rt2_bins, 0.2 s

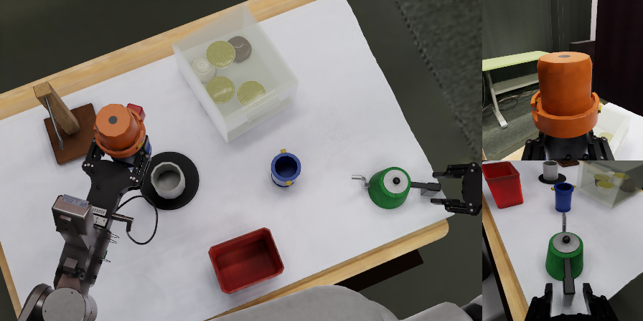R 197 -418 58, 45 75 -48, 86 -50 2, 40. L 429 57 261, 77 -64 0, -64 -77 0, 48. Camera 97 9 1214, 24 -10 -97, -39 -92 0

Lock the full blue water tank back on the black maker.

0 131 142 141 133 117 118 47 128 128 128 128 128 128 133
